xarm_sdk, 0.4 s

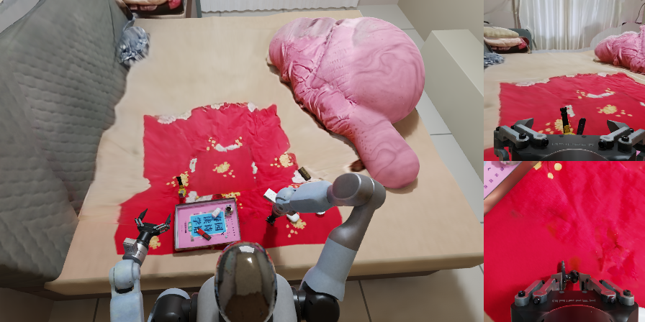R 425 -159 18, 12 13 -99, 75 -67 0, 23. L 423 336 206, 93 -24 -28, -25 -97 0, 103. Camera -104 18 1322, 56 -4 -83, -6 -100 0
right.set_servo_cartesian([425.2, -158.7, 18.3, 180.0, -9.9, 48.3])
right.set_gripper_position(192)
left.set_servo_cartesian([423.1, 336.3, 205.9, -179.1, -73.7, -15.6])
left.set_gripper_position(850)

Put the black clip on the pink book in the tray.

right.set_servo_cartesian([425.2, -155.3, 37.9, 180.0, -9.8, 48.2])
right.set_gripper_position(0)
